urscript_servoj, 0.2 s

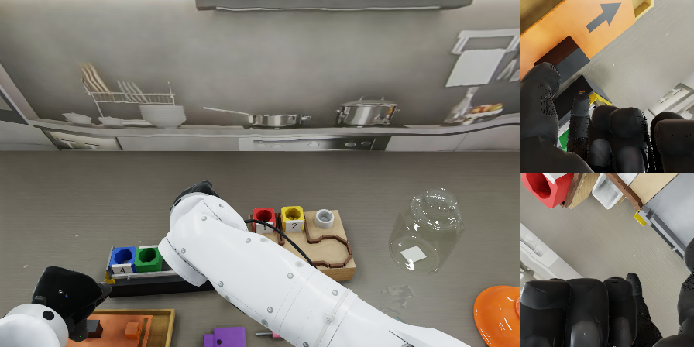R joints -51 -93 31 -68 -89 13 45, 527 104 110, 0 0 -100, -99 -14 0, 56, tips -32 -121 179, -35 -194 180, -13 -137 112, 2 -131 102, 13 -132 90. L joints 92 -22 -47 -123 74 36 -33, 364 269 88, 6 -1 -100, 100 6 6, 31, tips -1 130 183, -3 176 182, 2 139 117, 13 138 107, 27 128 86. Camera 73 -8 682, 73 0 -68, 1 -100 1
servoj([-0.8829, -1.6212, 0.5408, -1.1818, -1.5563, 0.2224, 0.7929]) # right
rq_move(102) # right
set_thumb([-0.032, -0.121, 0.179]) # right
set_index([-0.035, -0.194, 0.180]) # right
set_middle([-0.013, -0.137, 0.112]) # right
set_ring([0.002, -0.131, 0.102]) # right
set_little([0.013, -0.132, 0.090]) # right
servoj([1.6117, -0.3823, -0.8118, -2.1553, 1.2888, 0.6366, -0.5689]) # left
rq_move(170) # left
set_thumb([-0.001, 0.130, 0.183]) # left
set_index([-0.003, 0.176, 0.182]) # left
set_middle([0.002, 0.139, 0.117]) # left
set_ring([0.013, 0.138, 0.107]) # left
set_little([0.027, 0.128, 0.086]) # left

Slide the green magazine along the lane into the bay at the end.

servoj([-0.8798, -1.6726, 0.5225, -1.1399, -1.5742, 0.2494, 0.8009]) # right
rq_move(92) # right
rq_move(162) # left
